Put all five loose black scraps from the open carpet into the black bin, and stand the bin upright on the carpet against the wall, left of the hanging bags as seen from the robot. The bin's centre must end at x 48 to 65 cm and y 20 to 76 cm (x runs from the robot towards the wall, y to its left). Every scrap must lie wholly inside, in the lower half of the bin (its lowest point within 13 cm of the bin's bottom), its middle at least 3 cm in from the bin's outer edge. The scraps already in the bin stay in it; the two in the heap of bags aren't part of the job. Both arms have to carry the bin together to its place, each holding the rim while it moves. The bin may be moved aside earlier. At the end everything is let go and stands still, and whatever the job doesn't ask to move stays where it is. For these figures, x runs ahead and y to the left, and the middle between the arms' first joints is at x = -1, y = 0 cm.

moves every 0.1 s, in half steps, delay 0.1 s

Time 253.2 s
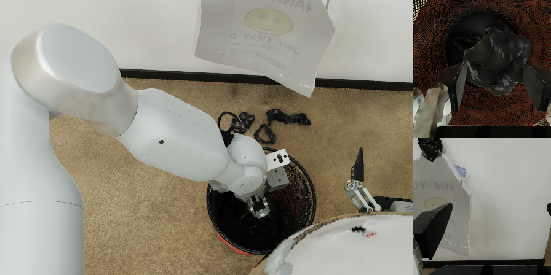C570 R576668308511495599599498489098e563653145 L531753302522598498531491405057e452614310

L491618490504486508490e509620477
L491610490502486508490
L496600494504488506490
L496578498506490506490e504578472
L490562495504492506490e494568470
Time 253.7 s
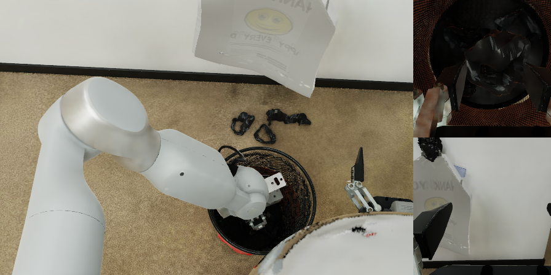C570 R576668308511495599599498489098e563653145 L529779301516599504541497409057e457637305

L498530496500494502524
L496510500500498500524
L500502502500500500521
L498502498498500500506
hold
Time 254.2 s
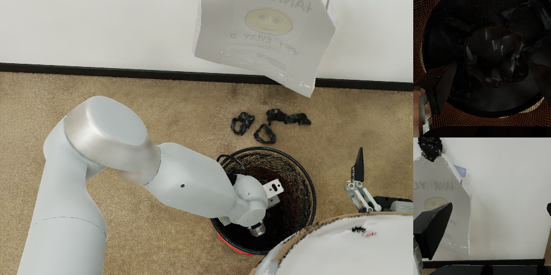C570 R576668308511495599599498489098e563653145 L529785300514599506544499410079e456644302

hold
hold
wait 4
L498472498500500500481
L494442496500498500481
L500406502502498498486
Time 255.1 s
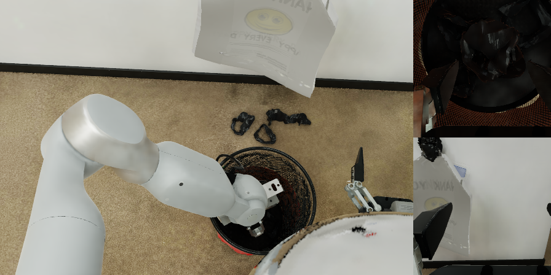C570 R576668308511495599599498489098e563653145 L528782300514599505544498410069e454642303

L506388504500498494500
L513376511499498490500e445432513
L513372519501496490500e444428509
L515372521501494488512
L517372525501492486512
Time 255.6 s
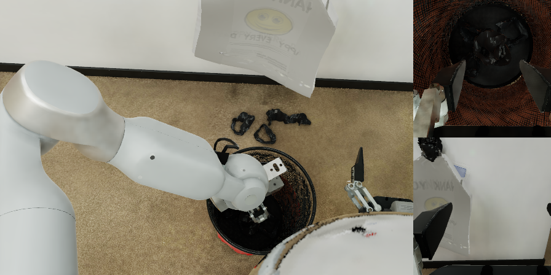C570 R576668308511495599599498489098e563653145 L528754303519598506548496412062e442626306

L512376533501492486509
L512378537503492486500e462408496
L508398542503490486500e472414496
L503418546505492488500
L493448552503490490500
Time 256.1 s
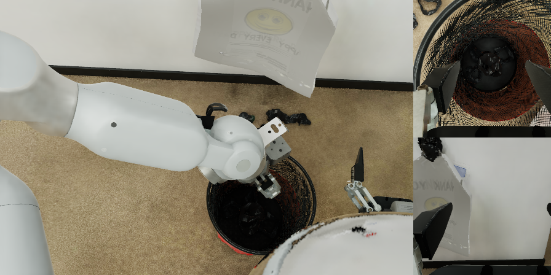C570 R576668308511495599599498489098e563653145 L531726312530595509554491416072e432607306

L497460558503488490500
L494480574503484488500e486474493
L493492587503484486500e488482495
L479512593503482490500
L477524593503482488500
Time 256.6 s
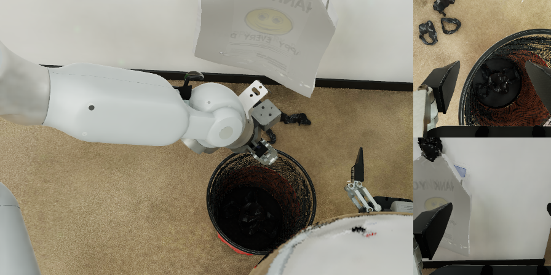C570 R576668308511495599599498489098e563653145 L530719329539591515562486423072e427602303

L476546581503484490500
L472560576504486492500
L472584566506488492500
L467600564510488493500
L465618550512492495500
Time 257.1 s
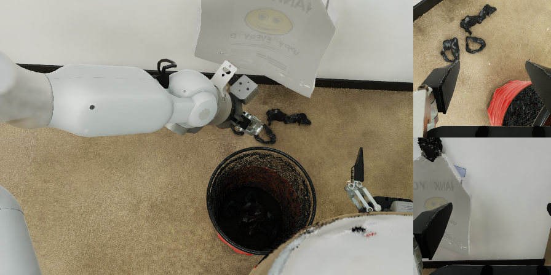C570 R576668308511495599599498489098e563653145 L525732349546586524569483430072e425613302

L468622544514494495500e509598487
L468626532518494497500e509608479
L473626524522494497500
L477618513522496499500
L474610507520496501500
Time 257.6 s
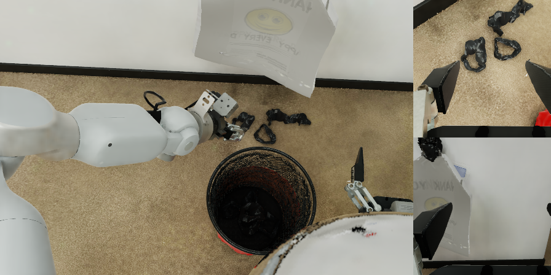C570 R576668308511495599599498489098e563653145 L519761358548578540572491431072e429635299

L476588505518496501500
L480568503514498501500e516564471
L488534503508498502500e505536480
L494510504
L504496506
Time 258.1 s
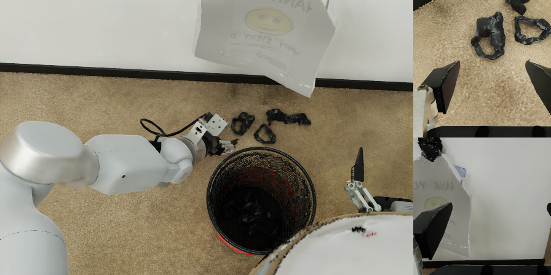C570 R576668308511495599599498489098e563653145 L515778358547573550573500432072e434650294

L502496504
L502498502
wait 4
L508510508500512506518
L513520515499524514518
L512524527501530518513
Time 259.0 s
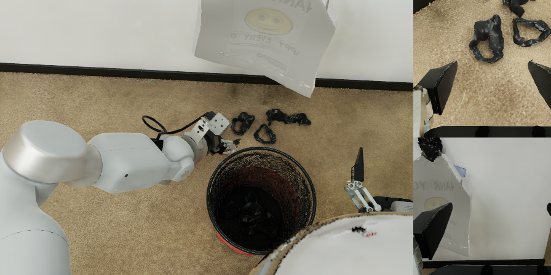C570 R576668308511495599599498489098e563653145 L517779359548574547569501428082e436651294

L508524536503530520500
L510534536501528520500
L516540537501528520500
L514546535503518514500e575550478
L512550531502508508500e576564462
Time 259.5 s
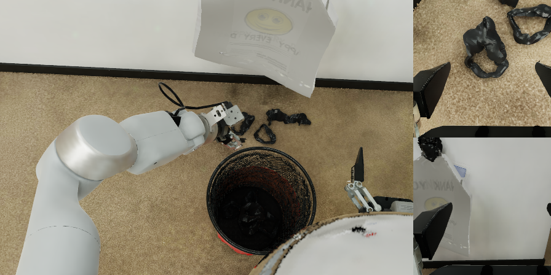C570 R576668308511495599599498489098e563653145 L523787366547581535546511412089e453654296

L505540522
L505524520
L495510516500498502460
L494506506500498502460
L494500504500498500460
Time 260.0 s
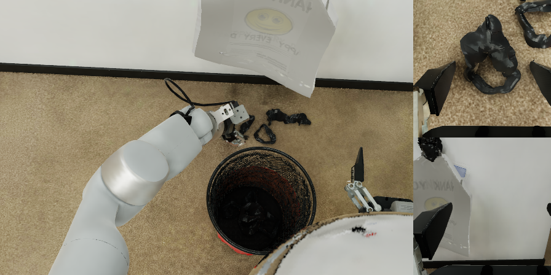C570 R576668308511495599599498489098e563653145 L526794369546582534545512411070e466664290

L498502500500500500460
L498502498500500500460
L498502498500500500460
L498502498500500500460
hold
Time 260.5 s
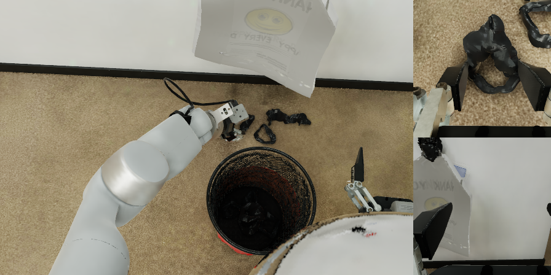C570 R576668308511495599599498489098e563653145 L526794370546582535545512412053e465663290

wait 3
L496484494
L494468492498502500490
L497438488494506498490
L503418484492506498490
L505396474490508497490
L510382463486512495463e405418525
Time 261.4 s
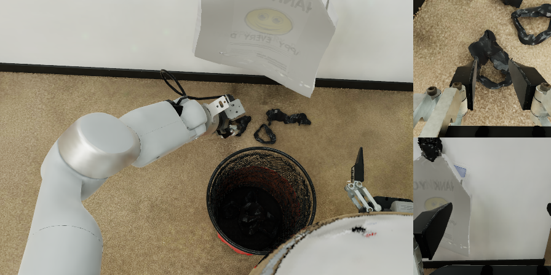C570 R576668308511495599599498489098e563653145 L522782366546584530543508410028e451651298

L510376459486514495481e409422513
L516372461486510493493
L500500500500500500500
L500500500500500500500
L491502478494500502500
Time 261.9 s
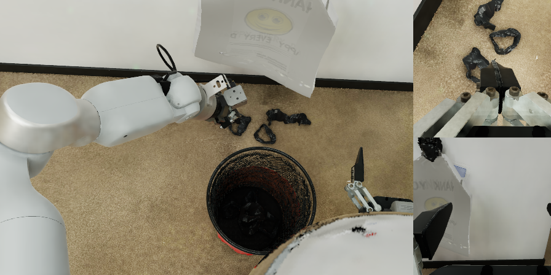C570 R576668308511495599599498489098e563653145 L522764360549585520537500407000e436637301

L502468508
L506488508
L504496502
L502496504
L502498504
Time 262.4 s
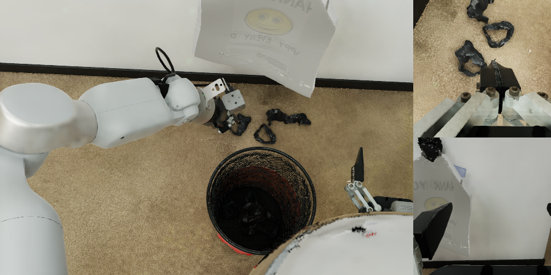C570 R576668308511495599599498489098e563653145 L522763359549585518537498407000e435636301

L502498504
L502498504
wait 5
L492514502502484498540
L486530505504468496540
L478550493502458496540
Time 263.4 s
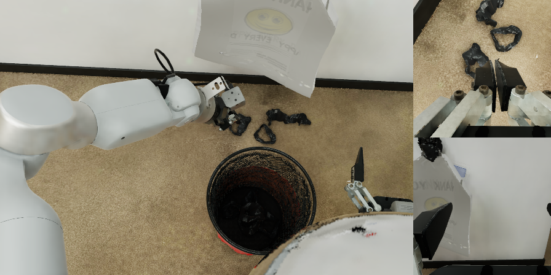C570 R576668308511495599599498489098e563653145 L521764362548584524545500411018e435638300

L477554491502452496540
L483542491502460496540
L487534489502470496528
L494518494500484498512e495528480
L498508494e495516488
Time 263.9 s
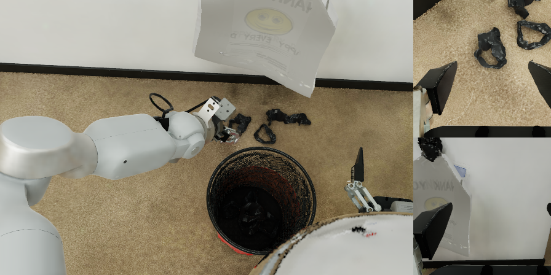C570 R576668308511495599599498489098e563653145 L516773362540582541572501430078e432649294

hold
L496502498
L496506494
L496506494
L498504496
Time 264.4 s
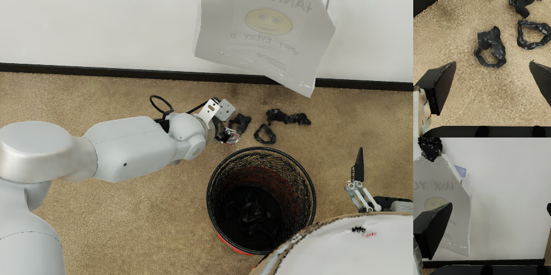C570 R576668308511495599599498489098e563653145 L516774362539582542573500431079e432650293

hold
hold
hold
L498508502496490500460
L498514504490482499460
L502516506488478497462
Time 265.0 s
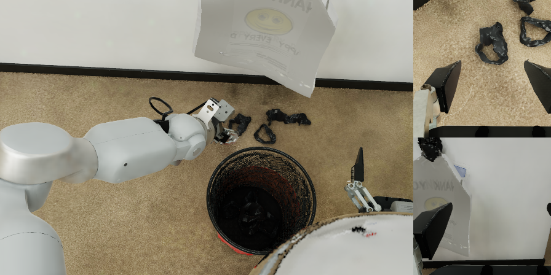C570 R576668308511495599599498489098e563653145 L515775361537583541576498435059e432651292

L501514510488478499481
L498516508488478499492
L503514510488478499500
L500516508488476499500
L503514510488476497500
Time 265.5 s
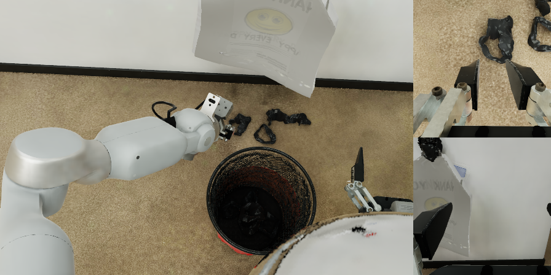C570 R576668308511495599599498489098e563653145 L515779363531587538587490452031e437655292

L500516508488478497500
L499518510488478499500
L501526512488478499500
L503534514488478499500e551530489
L507552520490484501500e577536488
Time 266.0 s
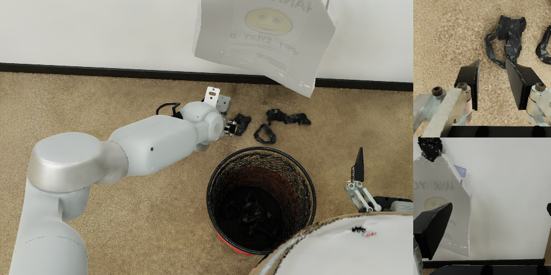C570 R576668308511495599599498489098e563653145 L515785364526591533594484471031e445660291

L511566525494488500500
L505546518498494500489
L489520511500496502489
L486508507500498504481
L500506502500500502487
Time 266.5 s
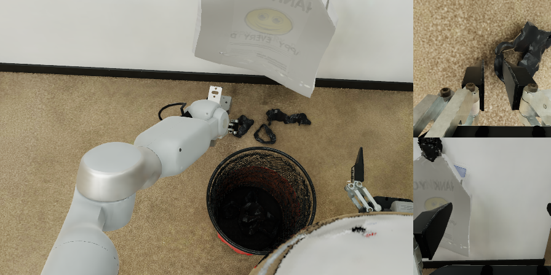C570 R576668308511495599599498489098e563653145 L517794368524592531596482478020e460665288

L502504500500500500483
L500502500500500500489
L502500500500500500492
L502500498500500500492
L502500498500500500492
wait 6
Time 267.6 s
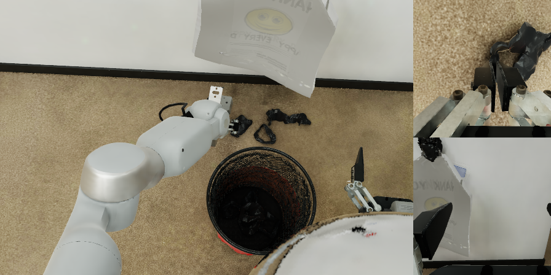C570 R576668308511495599599498489098e563653145 L517795368524592531596482478008e460665288

hold
L498484500
L498468498500502500492
L504436494498504498492
L511412487498506496492
L521390479496510492492
L526380467493512490492
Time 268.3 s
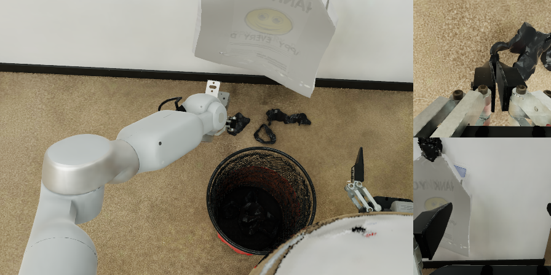C570 R576668308511495599599498489098e563653145 L515783365524593528596483477008e446660291

L528372466493512488492
L528370464493514488492
L524370465495514490492
L522370465497514490492
L522374461497514490492
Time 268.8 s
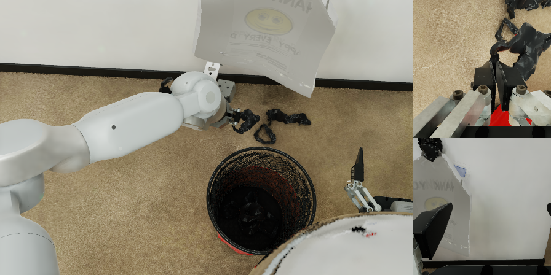C570 R576668308511495599599498489098e563653145 L518754355533593519591474469008e427648292

L520374461500514492492e453426511
L520382457500514494492e459422512
L514394455502514496492
L513422445502514498492
L513438441502514498492e476446503
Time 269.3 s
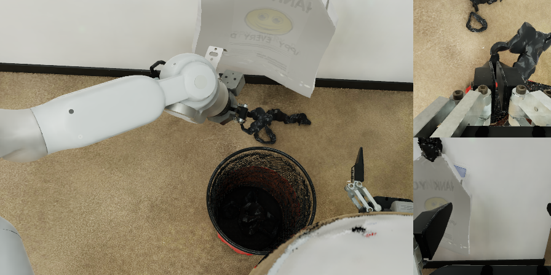C570 R576668308511495599599498489098e563653145 L521727344539591513586469460008e416633292

L515454439502514500492e486446509
L509470439502516504492
L506488460500510502492
L503494486
hold
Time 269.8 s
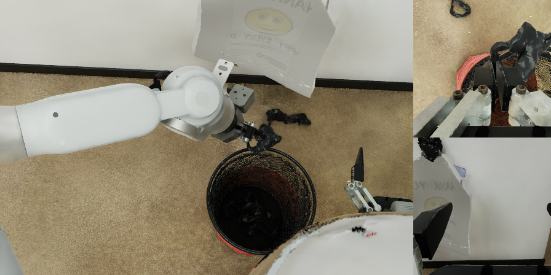C570 R576668308511495599599498489098e563653145 L523719331540591510582470452008e412626293

L502496502
L502498502
L502498502
L502498502
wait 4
L504498472502506504493
L509496441503514510493
L514510423501518512493e521476521
L512522427501518512493e530476526
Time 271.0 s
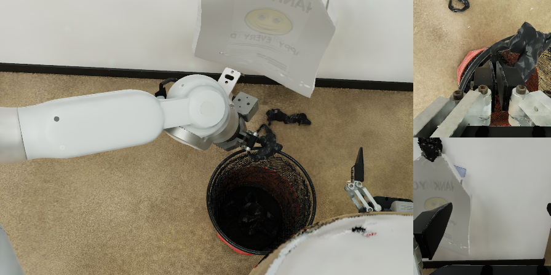C570 R576668308511495599599498489098e563653145 L524719325537593509581474447008e414625294

L505548438503514516493
L505566444503512518493
L507592446503512520493
L507608454503510520493e576536528
L504618460503508520493e579542522
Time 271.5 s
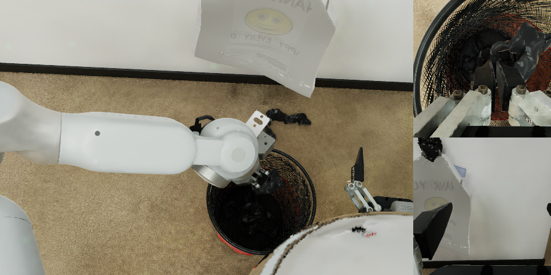C570 R576668308511495599599498489098e563653145 L527734311524597509577487437008e425628299

L498618470507506520493
L493622474507504520493
L491622474505504518493
L489614481505502516493
L485608483505500514493
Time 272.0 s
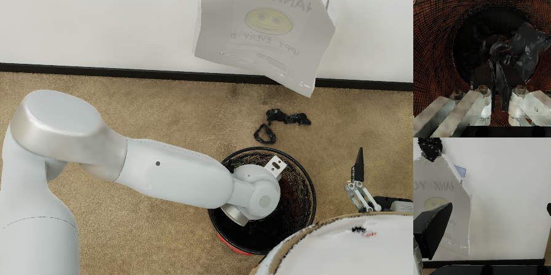C570 R576668308511495599599498489098e563653145 L528763304510599514574502433008e443642301

L487584487505500510493e529562472
L487564489502500508492e517552473
L494532494500500506524
L500510500500500502524
L500500504500500500520
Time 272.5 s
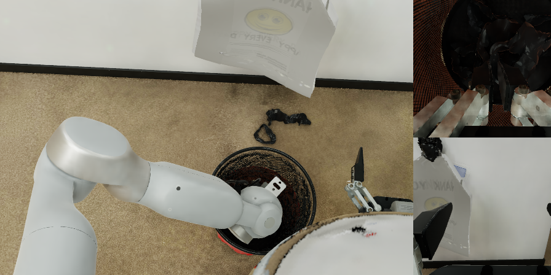C570 R576668308511495599599498489098e563653145 L526779301503599516573509432019e449653297

L498500502500498500506
hold
hold
hold
hold
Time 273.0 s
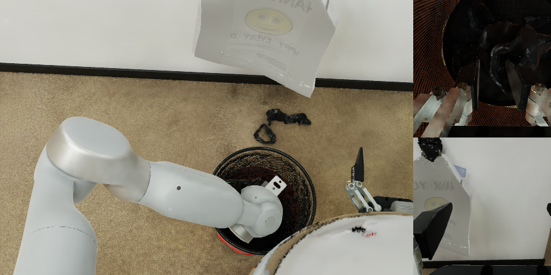C570 R576668308511495599599498489098e564654146 L526779302503599516573509432031e449652297

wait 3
R497528514494494498460 L500472496
R492554529488488499460 L498444492500502500500
R488586545482484497460e598546541 L502408492504504494500
R487602553478482497467e621552555 L502390492506504492500
R483614559474478497480 L496378494505502488500e428454504
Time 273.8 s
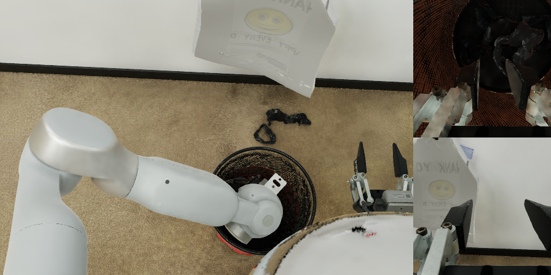C570 R574681315502505600600497498054e575660151 L524767301504598518573509432031e443647298

R483618561474478497489 L496372498507502484500e422452496
R487618563474478497500e575552582 L484372503511502483524
R489620561472480498500e573548588 L484372503513502481524
R485618561470478498500 L474384505511498483517
R483620559468478498500 L466394508511496485500
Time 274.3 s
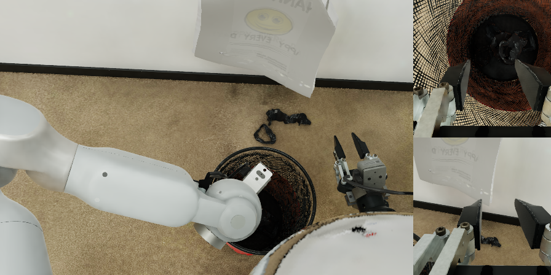C570 R570711329483530594598498518038e595673171 L519737302516595526575506434053e424634297

R487618559468480498500 L457414514509494487500
R485620557468480498500 L447430517509492487500e413464449
R479622553466480498500 L427442524509488489500e404466427
R475624549466482496500 L411448525507484490500
R466624544466484494500 L400454532508480492500
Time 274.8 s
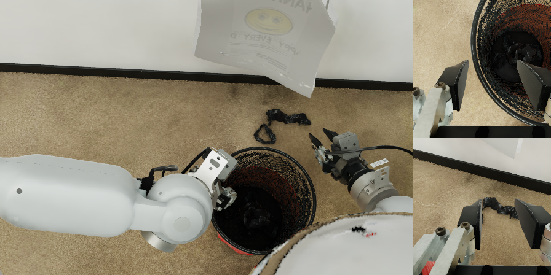C570 R564741342468556576593505536038e602682197 L504718308523590536581503441055e401623283

R464626538464486494500 L394458536510478491500
R460616532466488494500 L390464534510476491500
R464606530467490490500 L386468532510476493500
R469584520473492491500 L397470528510478493500
R477562515478494493500 L407472525508480494500e462480392
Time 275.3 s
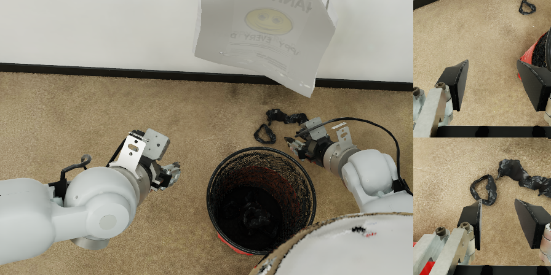C570 R556767350464576554589511543038e600687223 L479709317521586547590502457055e382613258

R492536506488496497500 L431478518506484496500
R496510504e509494520 L447482515506488498500
R502504498e512494505 L476492505504496498500
R504502500 L494498500
L504500498
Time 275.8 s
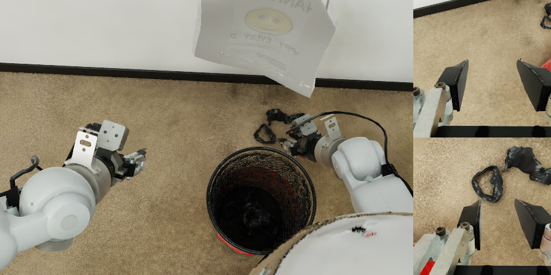C570 R552775351465581546588513545038e598686233 L462704322517582555595501469055e376609239

hold
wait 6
R484510505491494488493
R468518508483488479493
R451516519479484477495
R469526514476478467500
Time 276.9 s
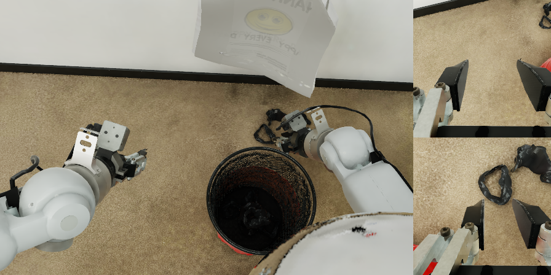C570 R547777353468587538587511547033e600682244 L462704322518582555595500469055e376609239

R477538513476478463500e487382697
R479540517478478463500e430392680
R489548527486482469500e405436623
R502552532493488478500
R511556513495498488500
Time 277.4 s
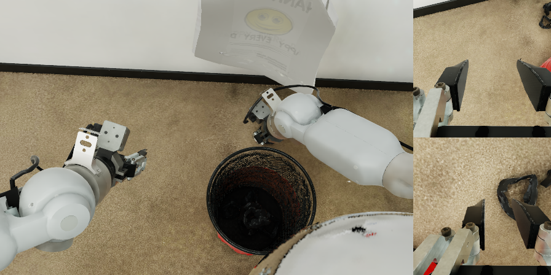C570 R536784355483597519581503559032e595661282 L462704322518582555595500469055e376609239

R511546509
R510526501
R506512496
hold
hold
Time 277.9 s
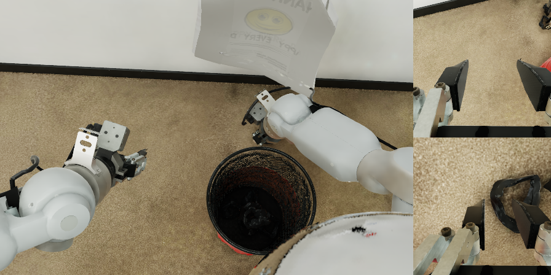C570 R538793357488598517580500560032e583662284 L462704322518582555595500469055e376609239

R496502498
R496502498
R496500498
hold
R498504498
R500506498
R500506498
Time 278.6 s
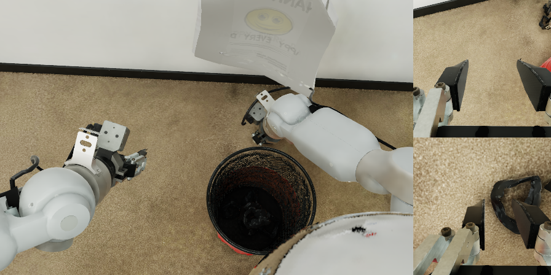C570 R538794357488598517580500560032e583663284 L462704322518582555595500469055e376609239

R502506500
R500508500
R500508500e489492511
R502508498e489490511
R506506504
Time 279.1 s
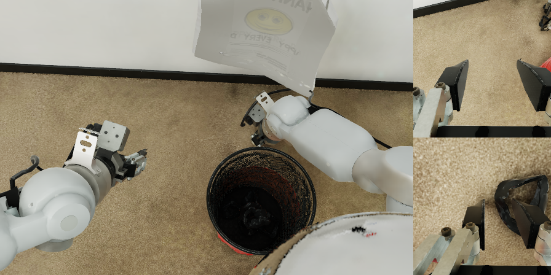C570 R537795357487598517580501559032e581662285 L462704322518582555595500469055e376609239

R500500500
R500500500
hold
hold
hold
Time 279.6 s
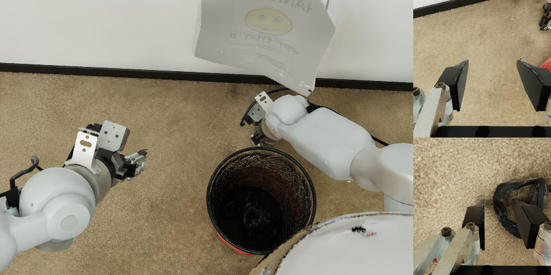C570 R537795358488598517580500560032e580662285 L462704322518582555595500469055e376609239

R502500498
R506500496498500502500
R506502496498500502488
R506502500500500500488
R502504500500500500481
R500504498500500500487
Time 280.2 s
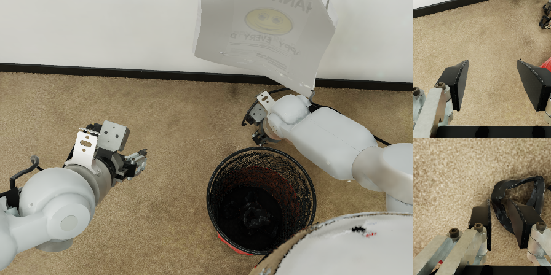C570 R538795358487598517580500560021e580661286 L462704322518582555595500469055e376609239

R498504496500498500482
R496504494500498500487e496494506
R496504494500500500490e496494506
R498502496500498500490
R496502494498498500490
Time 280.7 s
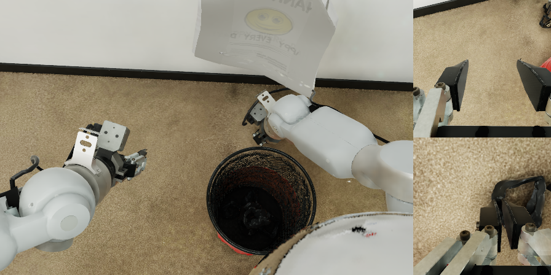C570 R538795358487598517580500560011e580660286 L462704322518582555595500469055e376609239

R496502494
R498502496
R500504496
R500504496
R500502496
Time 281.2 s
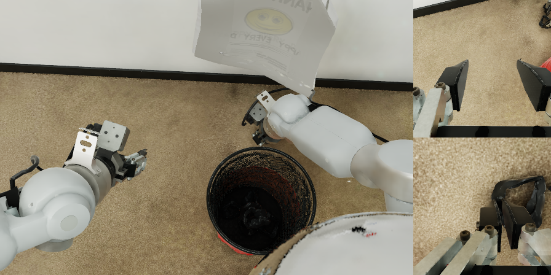C570 R538795358487598516580501560011e579660287 L462704322518582555595500469055e376609239

R500502496
R500504496
R500504496
R500484494
R500466492502500500490
R494428496504500504490
R484400497502500506490
R474376493502500508490
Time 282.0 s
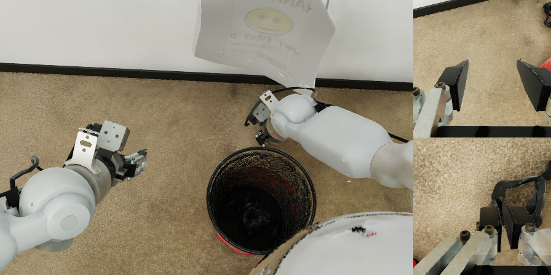C570 R540787355488598517581500559011e590655287 L462704322518582555595500469055e376609239

R465364490502500508490e571412522
R465360484502500506490e558392533
R473360483502500502490
R476364473502500500490
R476366467e535398514
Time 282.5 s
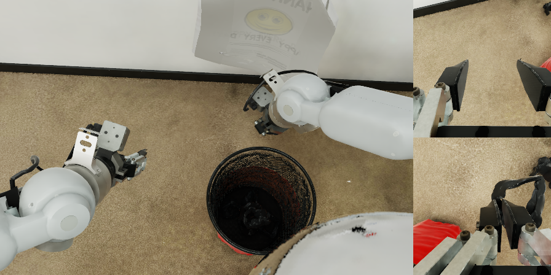C570 R535756351485597517583503556011e607635291 L462704322518582555595500469055e376609239

R474368457504496498490e529400510
R479372455506496496490
R479392445504494496490
R479408443502494496490
R481434441500494496490e498428506
